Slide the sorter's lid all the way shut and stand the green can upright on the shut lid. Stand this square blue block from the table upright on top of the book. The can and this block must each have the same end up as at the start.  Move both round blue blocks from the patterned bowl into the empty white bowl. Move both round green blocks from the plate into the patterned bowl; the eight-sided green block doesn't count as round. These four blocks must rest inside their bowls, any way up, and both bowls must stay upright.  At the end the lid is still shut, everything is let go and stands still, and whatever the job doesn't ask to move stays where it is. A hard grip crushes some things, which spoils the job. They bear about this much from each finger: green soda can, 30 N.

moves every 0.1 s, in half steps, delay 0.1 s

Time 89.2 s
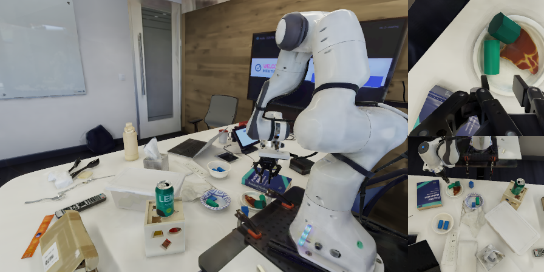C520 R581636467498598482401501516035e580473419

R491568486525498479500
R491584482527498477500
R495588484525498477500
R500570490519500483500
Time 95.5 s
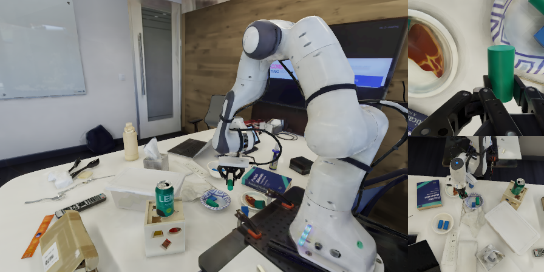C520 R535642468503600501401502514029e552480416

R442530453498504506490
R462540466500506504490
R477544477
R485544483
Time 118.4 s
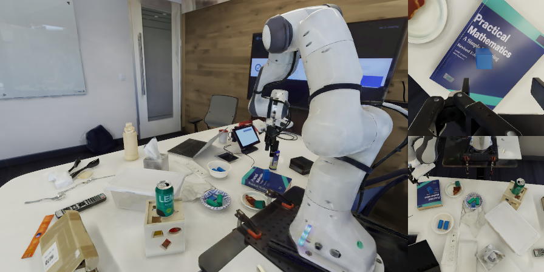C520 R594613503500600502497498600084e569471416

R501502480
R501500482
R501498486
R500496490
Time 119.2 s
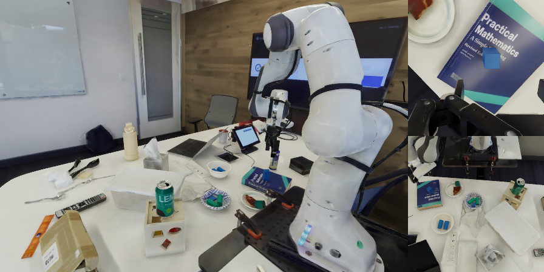C520 R594613500501600499498501600087e570470415

hold
hold
hold
hold
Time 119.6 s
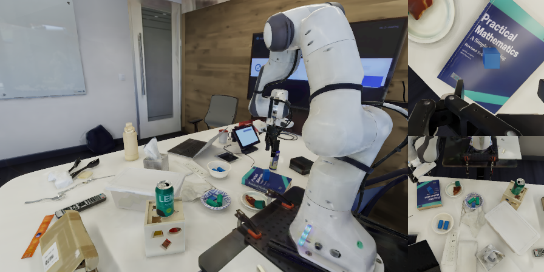C520 R594613500501600499498501600087e570470415

hold
hold
hold
hold
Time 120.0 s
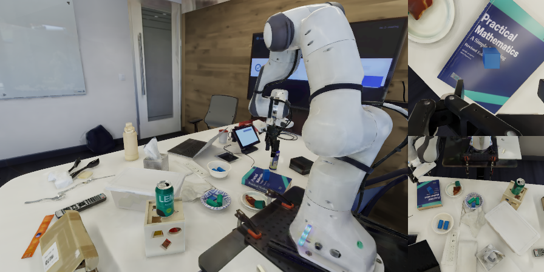C520 R594613500501600499498501600087e570470415

hold
hold
hold
hold
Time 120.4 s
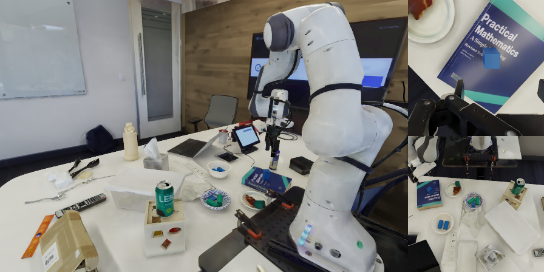C520 R594613500501600499498501600087e570470415

done
